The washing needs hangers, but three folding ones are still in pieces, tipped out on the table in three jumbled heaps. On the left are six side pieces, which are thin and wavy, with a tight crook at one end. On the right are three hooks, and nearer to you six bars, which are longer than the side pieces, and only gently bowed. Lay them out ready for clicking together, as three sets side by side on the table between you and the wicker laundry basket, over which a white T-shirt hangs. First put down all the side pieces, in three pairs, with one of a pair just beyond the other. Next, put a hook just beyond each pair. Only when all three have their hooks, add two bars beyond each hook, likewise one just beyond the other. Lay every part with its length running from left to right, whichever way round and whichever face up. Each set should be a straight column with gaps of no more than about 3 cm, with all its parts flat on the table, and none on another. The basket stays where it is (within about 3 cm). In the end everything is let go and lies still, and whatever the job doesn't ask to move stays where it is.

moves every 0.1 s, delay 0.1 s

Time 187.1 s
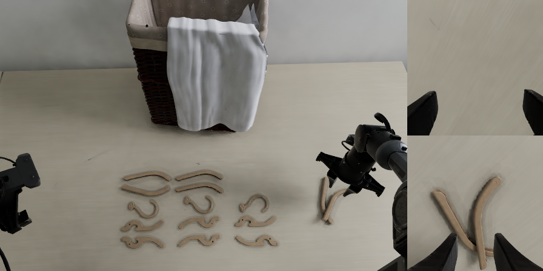C561 R589699322506599485575486436033 L392685302497600503556505417079

R503497500
R503497500
R503497500
R502498500
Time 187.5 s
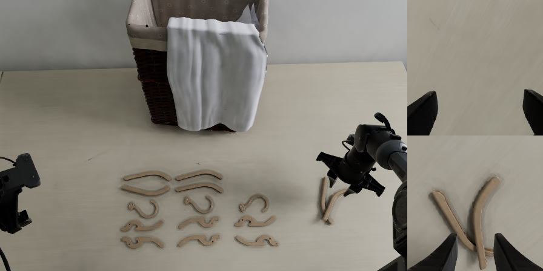C561 R589699322506599485575486435033 L392685302497600503556505417079

R502499500
hold
hold
hold
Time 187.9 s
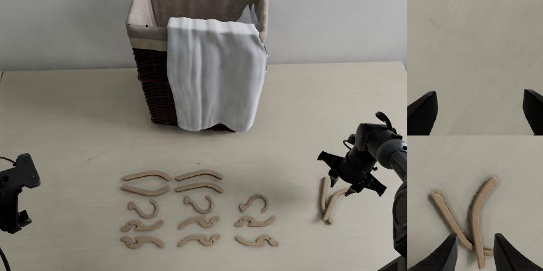C561 R589699322506599485574485435033 L392685302497600503556505417079

hold
R501506498505503501490
R502512497510505502490
R502517497515506503494
R501518499518507504500
